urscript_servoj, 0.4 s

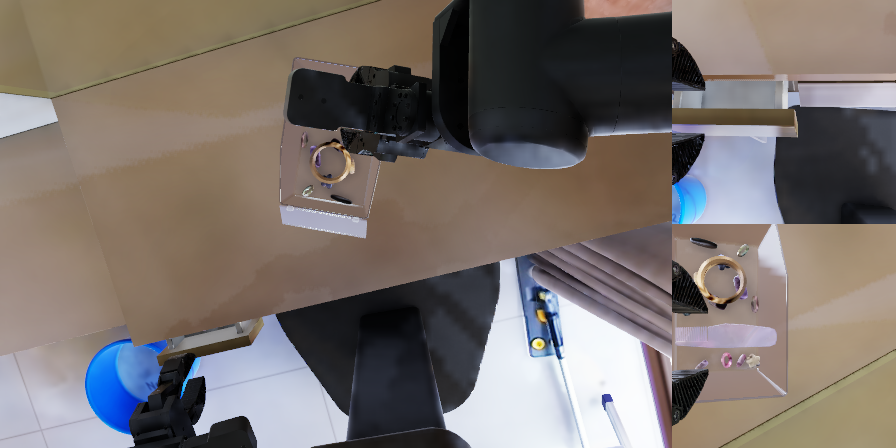R joints -76 -43 99 -120 -85 54 -20, 330 -40 133, 15 35 -93, 94 -35 2, 44. L joints 64 66 -33 -146 -42 63 -13, 11 282 44, 21 1 -98, -98 -5 -21, 33. Camera 294 -64 855, -13 10 -99, -21 -98 -8
servoj([-1.3334, -0.7532, 1.7296, -2.1017, -1.4797, 0.9454, -0.3498]) # right
rq_move(149) # right
servoj([1.1186, 1.1437, -0.5680, -2.5496, -0.7406, 1.1046, -0.2254]) # left
rq_move(174) # left

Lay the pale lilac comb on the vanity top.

servoj([-1.2495, -0.6322, 1.7819, -1.9720, -1.3685, 0.8833, -0.3548]) # right
rq_move(148) # right
rq_move(176) # left
